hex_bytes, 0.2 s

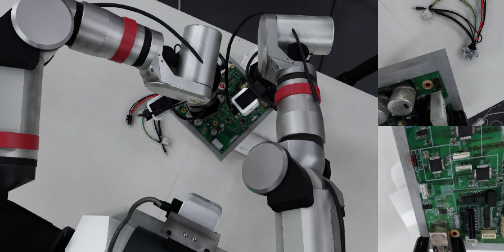R 179 974 219, -1 97 -24, -59 19 78, 18. L 16 961 216, 1 100 1, -47 0 88, 16. Camera 1166, 0 99 16, 100 0 0

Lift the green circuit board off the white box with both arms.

83581C80B84084E84AFFF8588088067F27F7871FFF
